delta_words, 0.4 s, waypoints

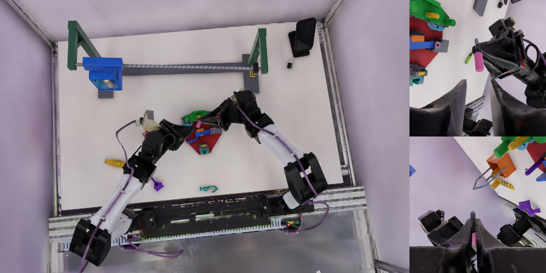R 6 1233 301, -84 50 21, 29 75 -60, 5. L -49 1196 251, 51 48 71, 39 -87 30, 27. Camera 1391, 1 98 19, 100 -1 0

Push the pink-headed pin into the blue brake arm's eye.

R left 1 away 2 tipaway 1 close 5 L right 12 down 7 away 9 tipnear 2 ccw 4 tipleft 3 open 1
